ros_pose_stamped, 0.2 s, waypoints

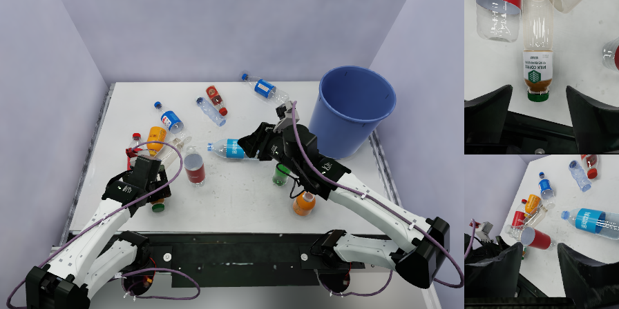R 269 -34 278, 76 59 -28, 35 -73 -58, 49. L 194 274 90, 57 14 -81, 25 -97 1, 75. Camera -174 15 951, 51 0 -86, -1 -100 0
right_pose: {position: {x: 0.2688, y: -0.0343, z: 0.2779}, orientation: {x: -0.801, y: -0.003, z: -0.473, w: 0.366}}
right_gripper: {position: 0.0492}
left_pose: {position: {x: 0.1937, y: 0.2743, z: 0.0902}, orientation: {x: -0.943, y: -0.123, z: -0.306, w: 0.034}}
left_gripper: {position: 0.0746}

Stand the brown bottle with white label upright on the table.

right_pose: {position: {x: 0.2686, y: -0.0342, z: 0.2779}, orientation: {x: -0.801, y: -0.003, z: -0.473, w: 0.367}}
right_gripper: {position: 0.0494}
left_pose: {position: {x: 0.2072, y: 0.2783, z: 0.0605}, orientation: {x: -0.943, y: -0.125, z: -0.305, w: 0.040}}
left_gripper: {position: 0.0754}
